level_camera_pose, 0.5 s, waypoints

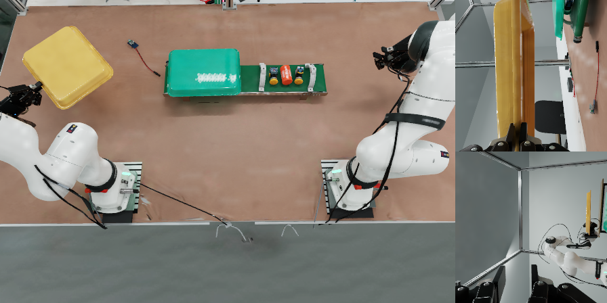R 583 770 613, -93 -38 1, -38 93 0, 32. L -775 840 520, 75 -10 66, 5 99 9, 8. Camera 1068, -1 96 27, 100 1 0
R646692403407462501462593500032 L306710380575490566505599509008

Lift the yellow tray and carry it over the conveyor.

R646693403407462500462593501032 L310706391577492563507600505000
